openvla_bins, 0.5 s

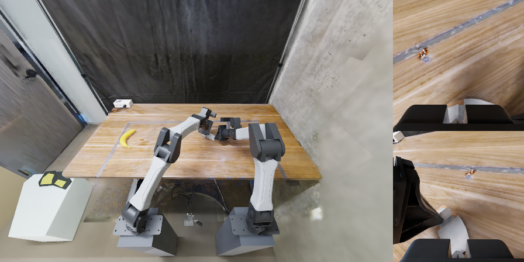R 134 53 921, -57 -3 82, 82 -6 56, 0. L 68 26 942, 33 17 93, 86 34 -37, 0. Camera 700, 0 -71 -70

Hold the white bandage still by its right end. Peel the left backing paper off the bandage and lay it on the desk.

128 128 128 128 128 126 0 120 110 120 135 131 124 0
